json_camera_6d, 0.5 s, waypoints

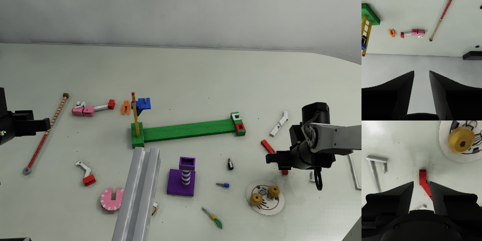R 298 123 789, 0 35 93, -100 1 0, 29. L -331 -8 605, -5 -23 97, -100 4 -4, 25. Camera 708, 0 -67 -75
{"right": {"position": [0.298, 0.123, 0.789], "rotation": [0.011, 0.935, -0.355, -1.000, 0.012, 0.000], "gripper": 0.029}, "left": {"position": [-0.331, -0.008, 0.605], "rotation": [0.031, 0.972, 0.232, -0.998, 0.041, -0.037], "gripper": 0.025}}

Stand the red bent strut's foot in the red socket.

{"right": {"position": [0.297, 0.137, 0.804], "rotation": [0.013, 0.930, -0.367, -1.000, 0.012, -0.005], "gripper": 0.029}, "left": {"position": [-0.332, -0.008, 0.605], "rotation": [0.032, 0.972, 0.232, -0.998, 0.041, -0.037], "gripper": 0.026}}
